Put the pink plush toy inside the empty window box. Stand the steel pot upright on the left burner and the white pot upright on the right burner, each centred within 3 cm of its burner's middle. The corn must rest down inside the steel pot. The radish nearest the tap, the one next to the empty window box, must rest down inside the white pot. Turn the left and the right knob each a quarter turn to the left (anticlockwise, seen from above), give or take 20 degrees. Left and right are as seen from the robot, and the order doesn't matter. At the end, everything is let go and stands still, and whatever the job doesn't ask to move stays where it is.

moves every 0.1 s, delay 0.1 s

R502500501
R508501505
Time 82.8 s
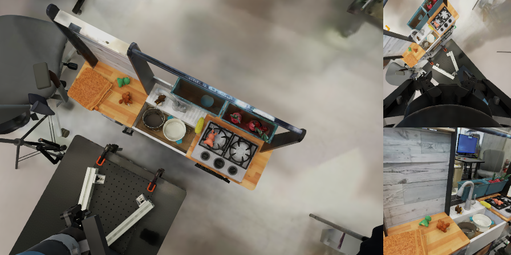C583 R438679207499600500533501405085

R519502511
R532503519
R546506527500501500500
R560511535
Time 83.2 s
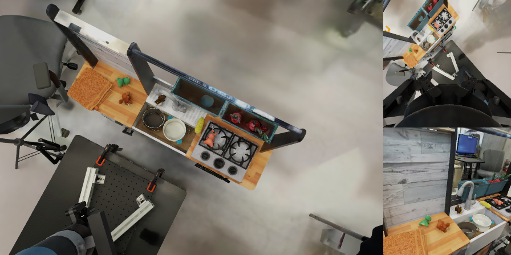C583 R442680210499600501533501405085

R574517542500502500500
R587525547
R599535552500503500500
R610548555500503500500
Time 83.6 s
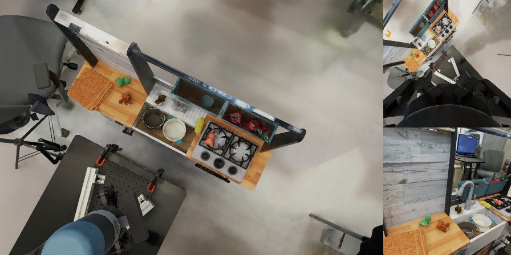C583 R458683219499600501531501405085

R587541542
R593552543500503500500
R598565543
R579555533
